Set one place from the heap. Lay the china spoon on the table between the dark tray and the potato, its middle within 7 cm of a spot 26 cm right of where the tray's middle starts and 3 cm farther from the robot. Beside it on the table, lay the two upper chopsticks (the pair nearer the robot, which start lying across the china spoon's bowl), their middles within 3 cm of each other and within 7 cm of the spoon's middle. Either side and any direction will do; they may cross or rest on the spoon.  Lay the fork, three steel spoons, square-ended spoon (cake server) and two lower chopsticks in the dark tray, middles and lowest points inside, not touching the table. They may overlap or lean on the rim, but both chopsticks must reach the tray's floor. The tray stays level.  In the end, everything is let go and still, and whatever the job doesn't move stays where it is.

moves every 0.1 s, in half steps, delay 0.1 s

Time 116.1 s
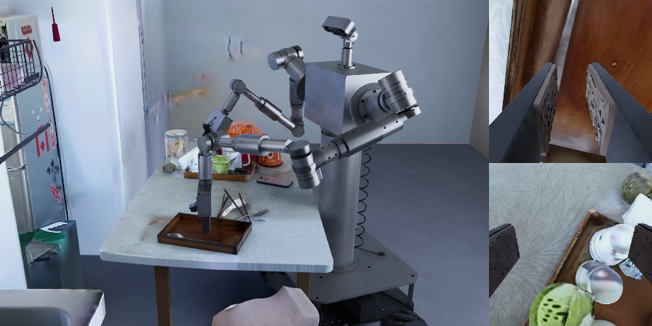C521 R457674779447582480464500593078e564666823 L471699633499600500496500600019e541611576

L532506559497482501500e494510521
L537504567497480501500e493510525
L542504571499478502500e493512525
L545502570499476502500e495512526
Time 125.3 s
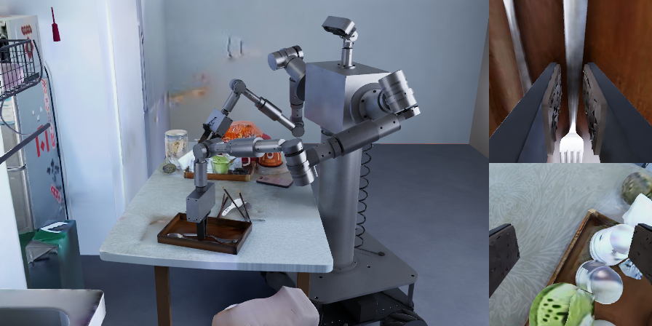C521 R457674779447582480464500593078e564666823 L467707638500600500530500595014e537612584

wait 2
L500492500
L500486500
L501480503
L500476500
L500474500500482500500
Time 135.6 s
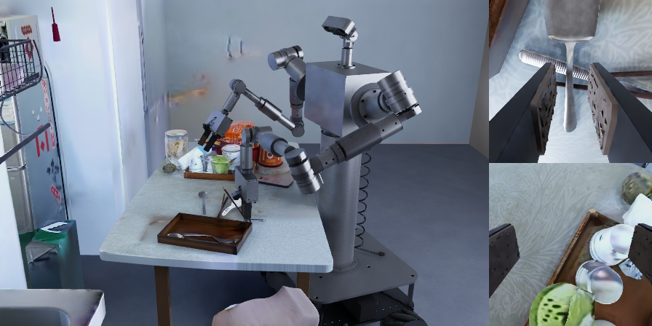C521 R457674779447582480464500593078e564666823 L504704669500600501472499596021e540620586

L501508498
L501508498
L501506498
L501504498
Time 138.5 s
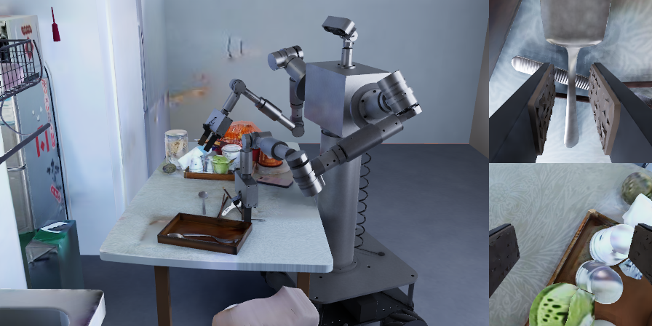C521 R457674779447582480464500593078e564666823 L504708669500600501472499596021e541622586

hold
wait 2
L504494501499500504500
L506486502
L511488504499500508500
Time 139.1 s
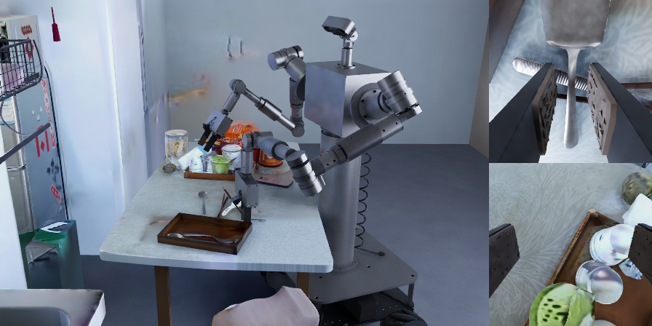C521 R457674779447582480464500593078e564666823 L504708669498600500471500596020e541622586

L515494506498500512500
L518496504497502509500
L512498502497502508500
L509500503497500508500
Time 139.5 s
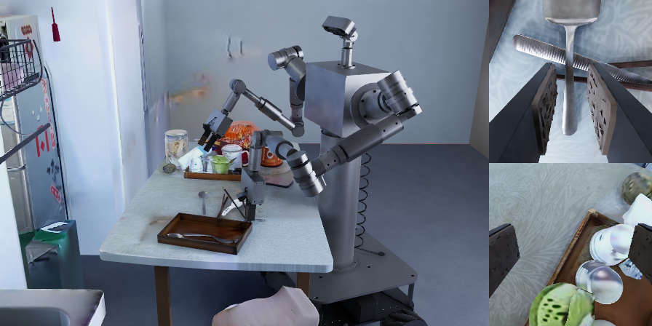C521 R457674779447582480464500593078e564666823 L508706670492600498472499596020e542622585

L511500504497500508500
L511502504498502506500
L510502502498500506500
L510502502498500506500
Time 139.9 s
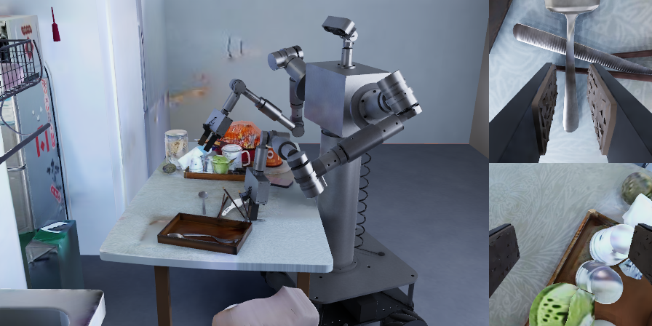C521 R457674779447582480464500593078e564666823 L510706670486599496472500596020e542622585

L509500503498500506500
L508500503
L506502502500500504500
L504504501
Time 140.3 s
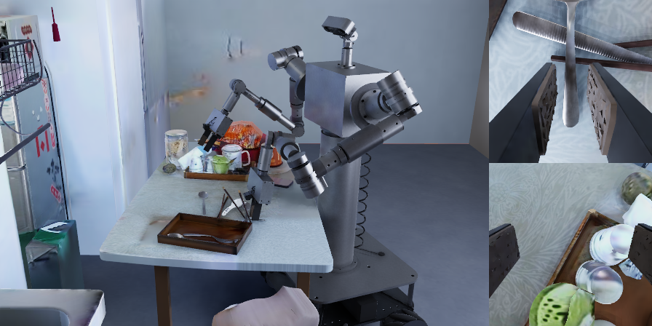C521 R457674779447582480464500593078e564666823 L511707671483598495472500596020e542623586

L504504500499502502500
L504504501
L506504502499500502500
L504504501
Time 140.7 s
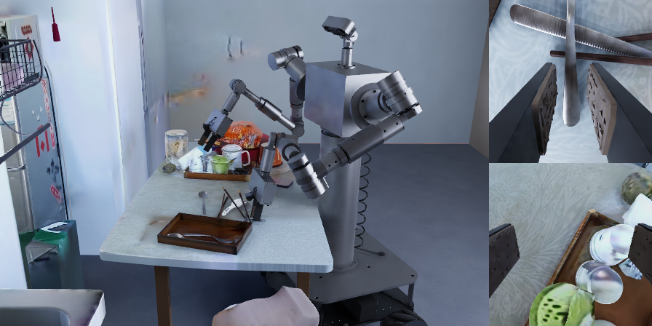C521 R457674779447582480464500593078e564666823 L512707671481598495473499596020e542623586

L502504501
L500506500
L500506500
L500506500
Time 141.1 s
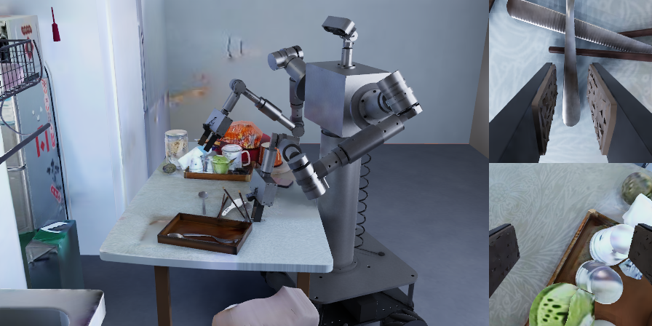C521 R457674779447582480464500593078e564666823 L513708671480598495473499596020e543624586

L500504500
L500504500
L500504500499500502494
L500502500499500502494
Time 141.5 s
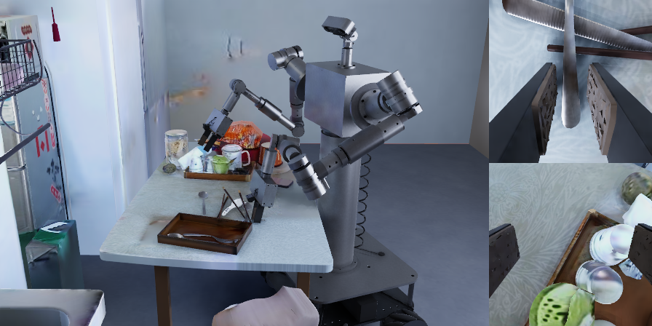C521 R457674779447582480464500593078e564666823 L513709671480598495473499596018e543624586

L500500500500500500491
L500500500500500500492
L500500500500500500494
L500500500500500500495
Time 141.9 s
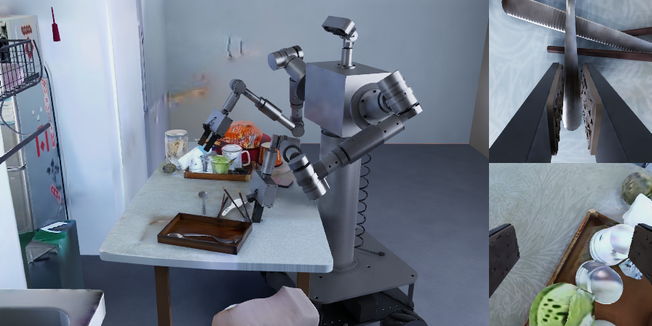C521 R457674779447582480464500593078e564666823 L513710671480598495473499596011e543624586

L500500500500500500495
L500500500500500500504
hold
hold
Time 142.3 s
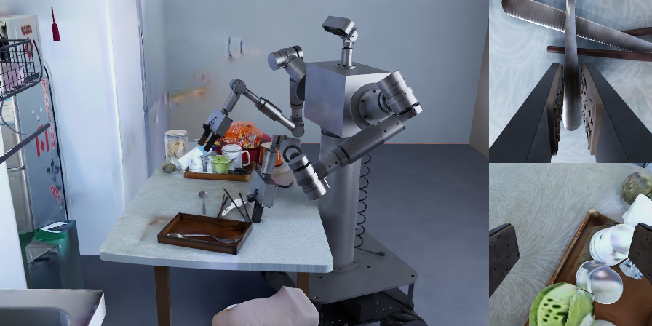C521 R457674779447582480464500593078e564666823 L513710671480598495473499596011e543624586

hold
L504496501
L510492502
L514490503
L518488504
L517488506
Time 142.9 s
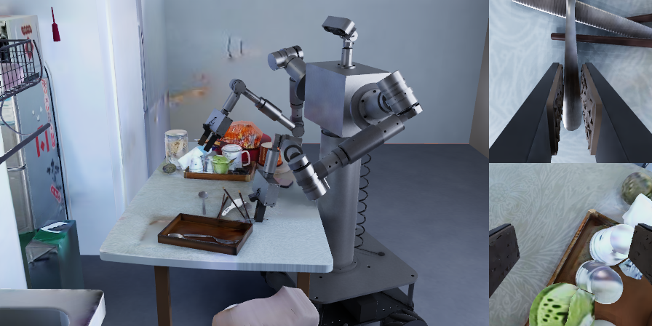C521 R457674779447582480464500593078e564666823 L516709671480598494473500596011e543624586

L517488506
L513482505
L509478503
L504476501
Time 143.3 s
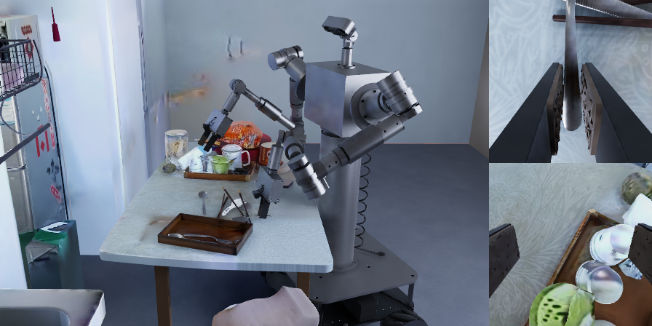C521 R457674779447582480464500593078e564666823 L519705672480598494473500596011e542624587

L500474500
L500472500
L500472500
L498472499
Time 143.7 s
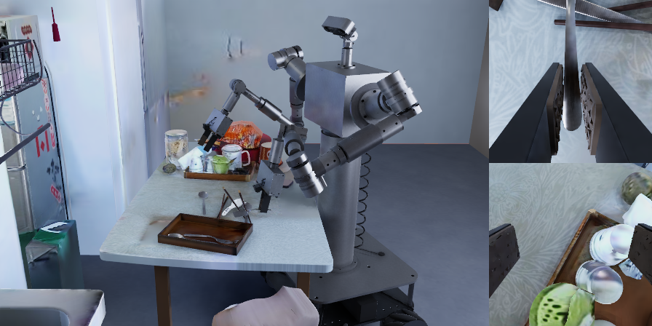C521 R457674779447582480464500593078e564666823 L519699673480598495473500596011e541622587

L498472499
L500484500
hold
hold
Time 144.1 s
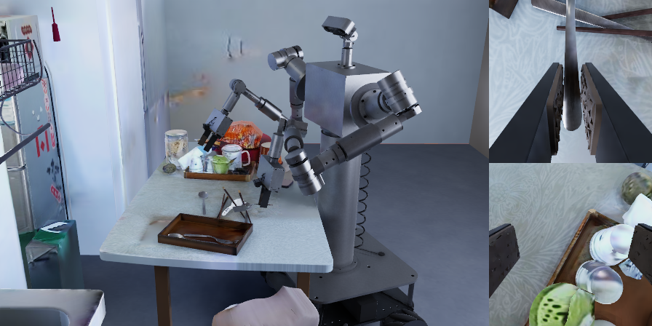C521 R457674779447582480464500593078e564666823 L519695673480598495473500596011e540621587

hold
L497502497e501498498
L489502490499506497500e502494490
L480506480499512497500e503490480
L471508470499516497500e505484470
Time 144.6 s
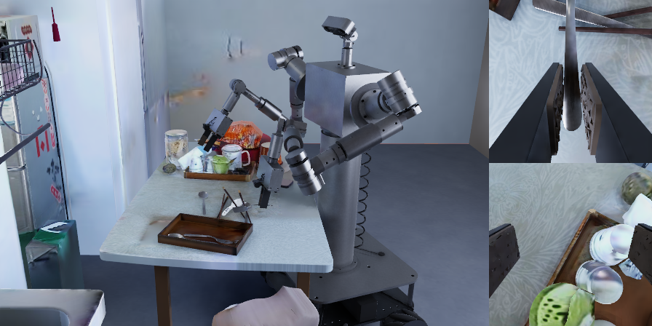C521 R457674779447582480464500593078e564666823 L518695672481598495477500597011e541620585

L463508461500520496500e506480462
L457506454500522496500e508476456
L451504448499524497500e511472453
L447502442501526498500e512470449
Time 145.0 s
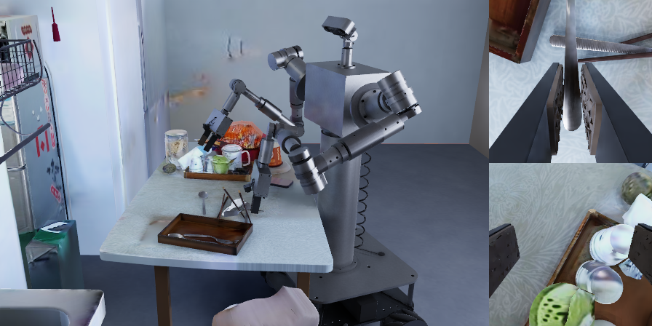C521 R457674779447582480464500593078e564666823 L510697663483598497493501600011e542615577

L446500439503526499500e517468447
L446496438502526501500e519468449
L447494440501524503500e519470454
L449492443502522505500e518470458
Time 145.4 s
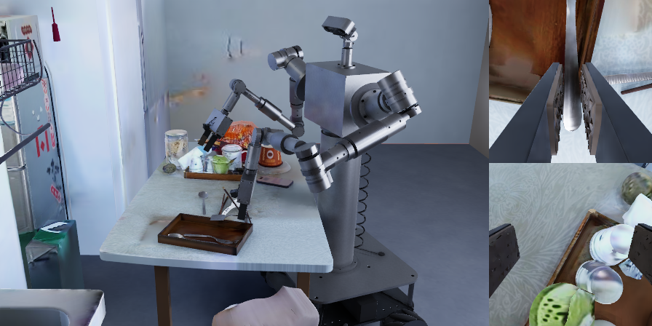C521 R457674779447582480464500593078e564666823 L498697651483599502515500599011e546609566

L455490447502518505500e518474464
L465490455501514503500e515480471
L474492467499512502500e511484481
L483494481499506502500e506490489
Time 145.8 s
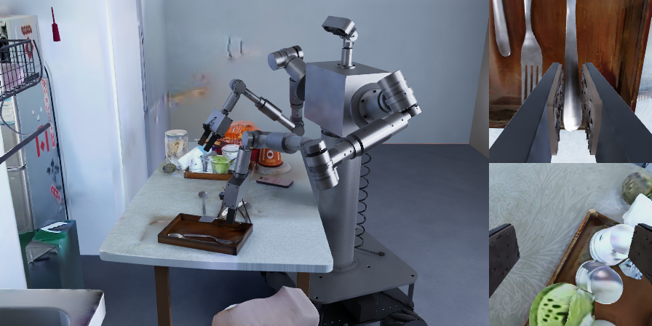C521 R457674779447582480464500593078e564666823 L490695641481598506528500596011e549604559

L494498493e504496495
hold
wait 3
L500508500
L500518500
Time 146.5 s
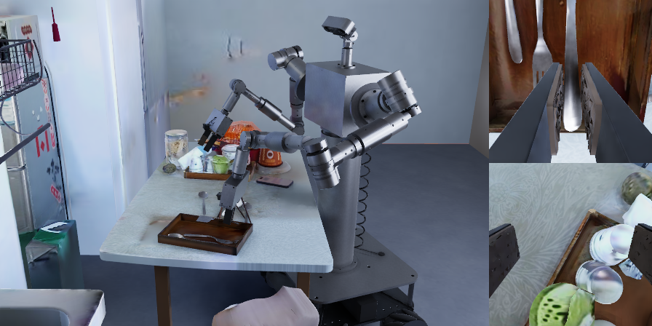C521 R457674779447582480464500593078e564666823 L488694639480598506529500596011e549603558

L500522500
L502522501
L502522501
L500522500
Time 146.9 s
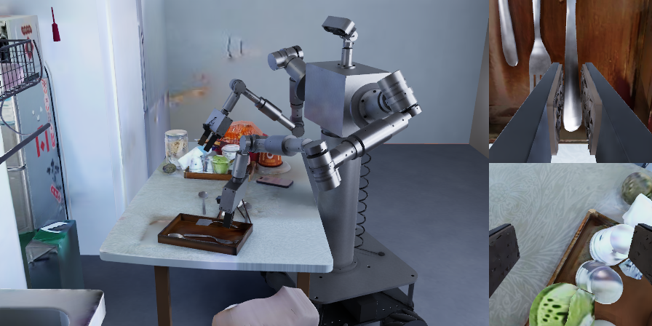C521 R457674779447582480464500593078e564666823 L488698639480598506529500596011e550605559

L500520500
L502520501
L500512500
L500512500
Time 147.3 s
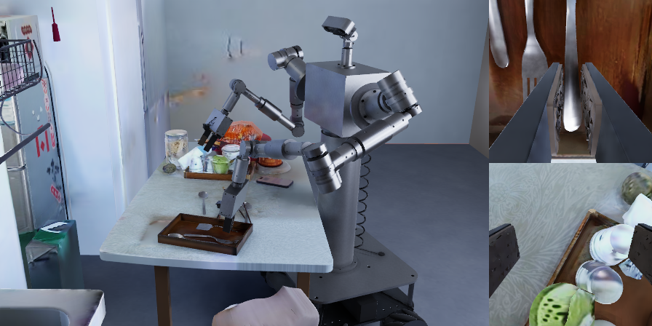C521 R457674779447582480464500593078e564666823 L488702639480598506529500596011e550607559

L500516500
L503512499
L502508501
L500504500500500500514
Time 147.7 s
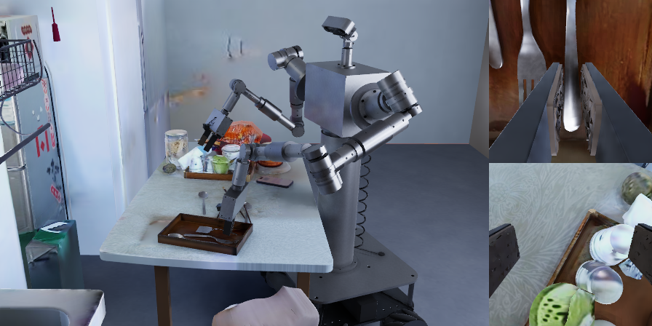C521 R457674779447582480464500593078e564666823 L488705639480598506529500596011e550608560

L500502500500500500509
hold
hold
hold
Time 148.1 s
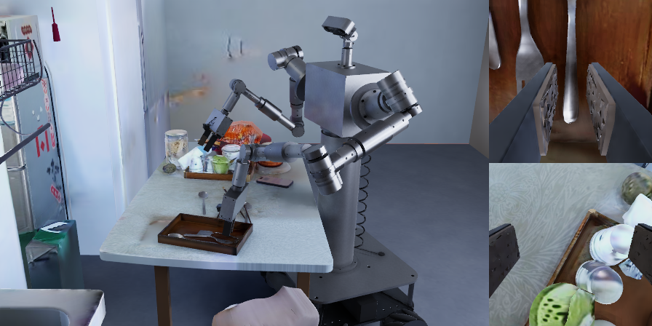C521 R457674779447582480464500593078e564666823 L488705639480598506529500596019e550608560

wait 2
L500492500
L500486500
L500484500
L500482500
L500482500500516500500
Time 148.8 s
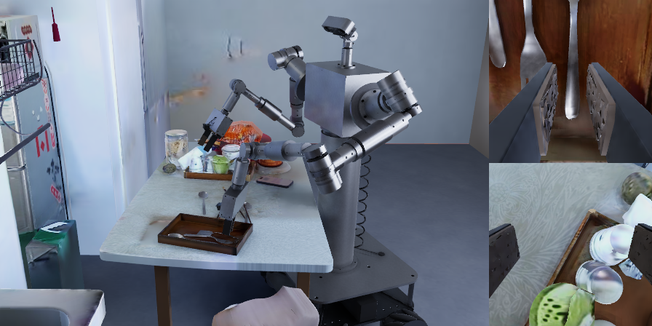C521 R457674779447582480464500593078e564666823 L488703639480598506529500596019e550607559

L500482500500532500500
L500482500502536501500
L498482499500536500500
L498488499500518500500
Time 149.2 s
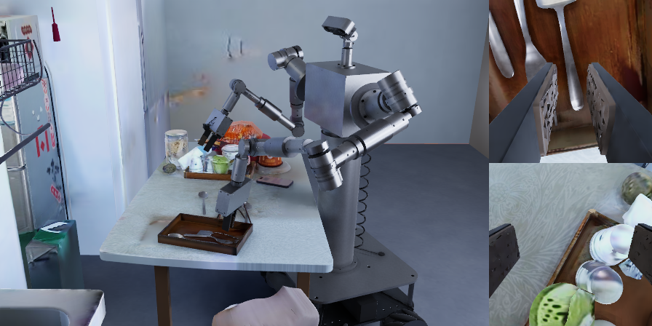C521 R457674779447582480464500593078e564666823 L488700639482598510551500586019e550604557

L500496500
hold
hold
hold
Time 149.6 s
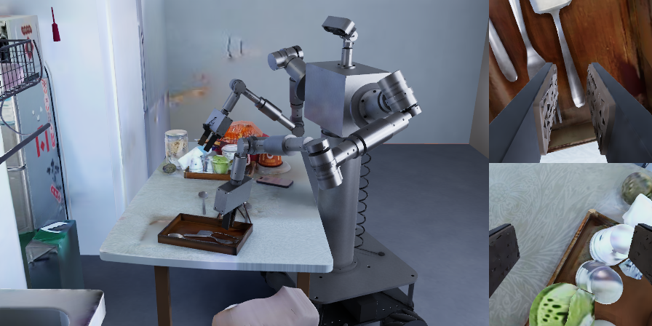C521 R457674779447582480464500593078e564666823 L488698639483598512555500584019e550603557

L494500504500502500500e496500505
L480502520499508502500e484504520
L464502540499514502500e473510539
L448502560499520502500e462514556
L439504578499526504500e453514574
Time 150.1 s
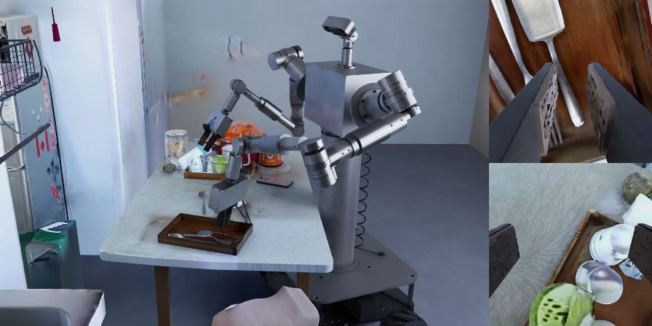C521 R457674779447582480464500593078e564666823 L482699645482598512561501579019e546604563

L437502596500530506500e450512590
L437500609500532506500e451512604
L440500623499536504500e454512619
L447500626496538505500e461508629
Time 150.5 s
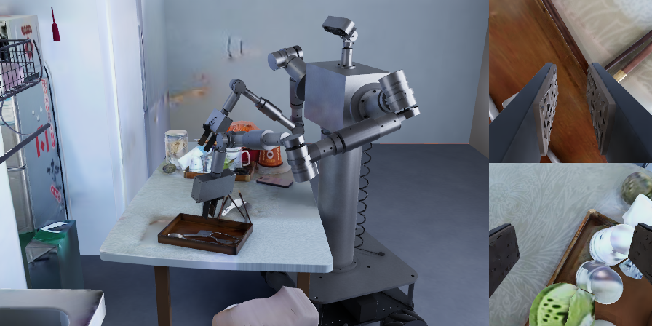C521 R457674779447582480464500593078e564666823 L468700665482597515578505562019e537607582

L460498632498538506500e471504632
L473498633498538506500e481502632
L483498628496538505500e490500631
L492500614496536505500e500500621
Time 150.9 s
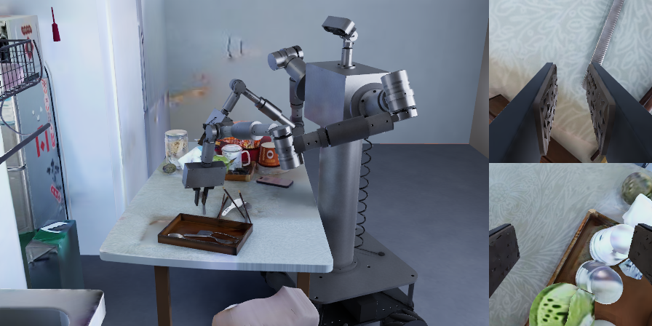C521 R457674779447582480464500593078e564666823 L460700692483597518592509537019e531608609

L502500605496532505500e507500607
L509500591497528503500e513498592
L514500573499522504500e514498573
L511500551499516504500e512500549
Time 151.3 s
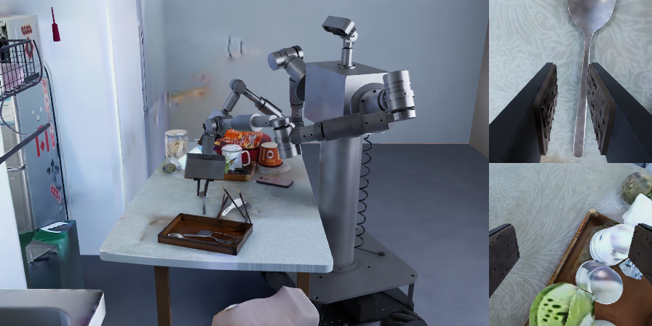C521 R457674779447582480464500593078e564666823 L460700713484597520598513514019e532608631

L507502528497510501500e509500533
L502502511e503500514
hold
hold
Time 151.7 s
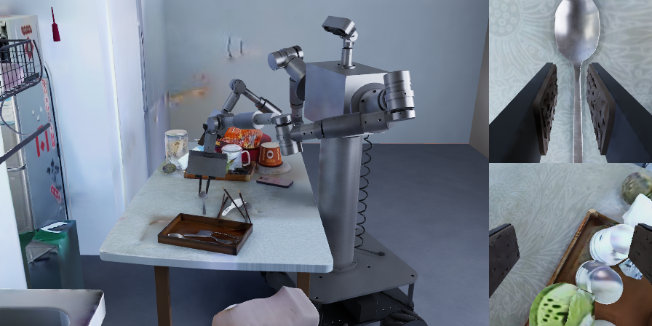C521 R457674779447582480464500593078e564666823 L461700718484597519599514508019e534608638

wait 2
L501508498
L501516496
L503520499
L503520499
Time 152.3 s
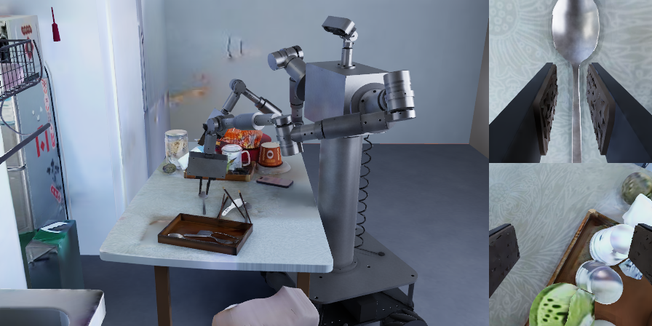C521 R457674779447582480464500593078e564666823 L461702718484597520599514508019e534609638

L503520499
L501520498
L500520500
L501520503
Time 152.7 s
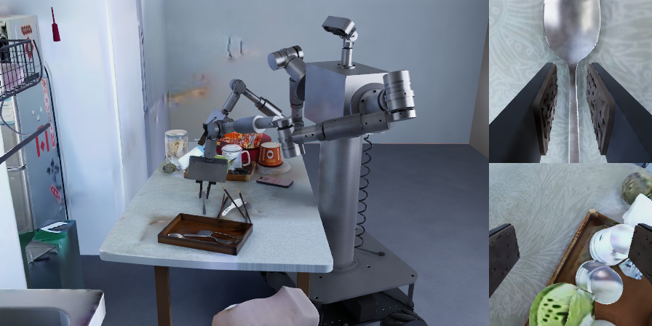C521 R457674779447582480464500593078e564666823 L461706717484597520599514508019e536611640

L502516501
L502512501
L500508500
L500506500
